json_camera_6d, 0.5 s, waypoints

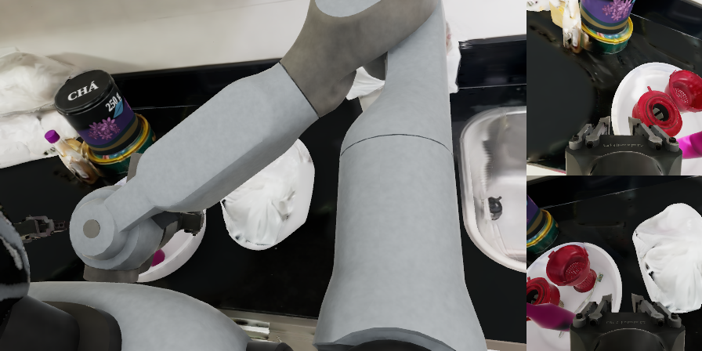R -129 73 754, 13 5 99, 98 13 -13, 30. L -398 103 839, 40 1 92, 88 -29 -38, 29. Camera 700, -26 -63 -73
{"right": {"position": [-0.129, 0.073, 0.754], "rotation": [0.131, -0.991, 0.035, 0.983, 0.125, -0.132], "gripper": 0.030}, "left": {"position": [-0.398, 0.103, 0.839], "rotation": [-0.264, -0.956, 0.127, 0.877, -0.293, -0.380], "gripper": 0.029}}

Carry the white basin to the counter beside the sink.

{"right": {"position": [-0.136, 0.089, 0.769], "rotation": [0.146, -0.988, 0.041, 0.981, 0.139, -0.137], "gripper": 0.029}, "left": {"position": [-0.400, 0.111, 0.840], "rotation": [-0.274, -0.950, 0.149, 0.878, -0.310, -0.364], "gripper": 0.028}}
